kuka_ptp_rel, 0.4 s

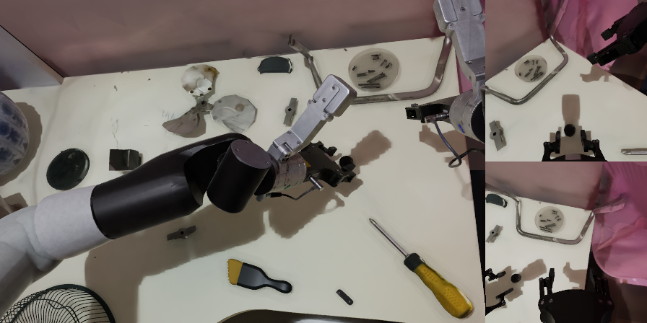R joints 35 66 -44 -106 92 48 -31, 495 -291 122, 58 12 -81, 23 -97 2, 68. L joints -48 9 77 -84 -77 46 37, 431 -133 47, 44 -43 -79, -70 -71 0, 39. Camera 156 -195 700, 36 32 -87, 13 -95 -29

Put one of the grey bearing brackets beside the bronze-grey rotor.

R: PTP_REL {A1 -0.80, A2 -23.98, A3 -4.21, A4 -0.80, A5 5.12, A6 -12.34, A7 -37.14}
R: GRIP(49.6)
L: PTP_REL {A1 0.57, A2 19.31, A3 -4.41, A4 -17.77, A5 -3.21, A6 3.42, A7 -2.42}
L: GRIP(39.5)
